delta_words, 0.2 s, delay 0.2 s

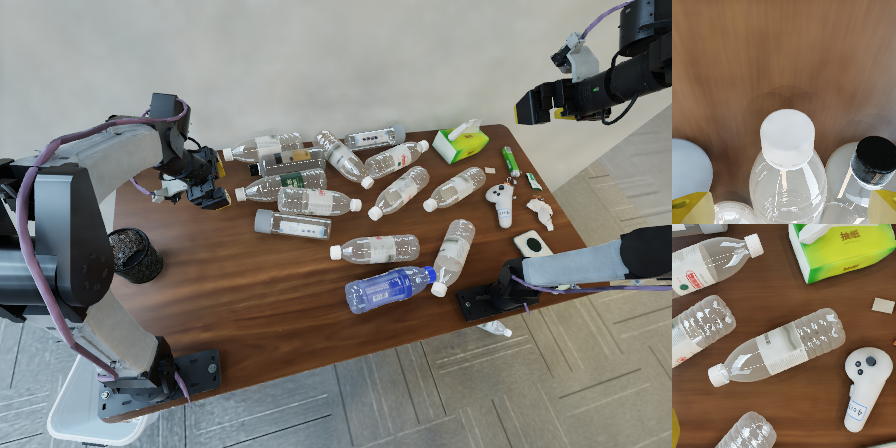R 452 365 470, -12 88 47, 97 1 24, 94. L -179 597 404, 35 89 28, -31 -17 94, 60. Camera 687, 12 87 48, 99 -13 0

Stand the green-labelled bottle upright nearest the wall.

R right 0 open 1 L right 6 down 8 away 9 tipaway 1 close 1
